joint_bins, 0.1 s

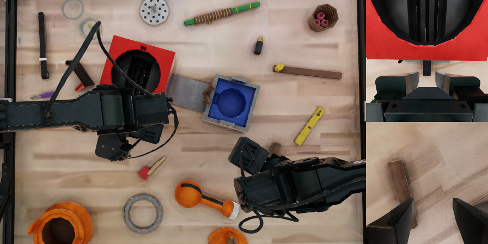R joints 18 94 60 -49 4 -44, -71 -166 74, 4 13 -99, 51 85 13, 39. L joints 8 108 72 -58 2 113, 30 146 51, -5 4 -100, -27 -96 -3, 27. Camera -4 4 865, 4 1 -100, -1 -100 -1

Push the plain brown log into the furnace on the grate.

128 130 125 127 125 119 120 128 128 128 128 128 128 87
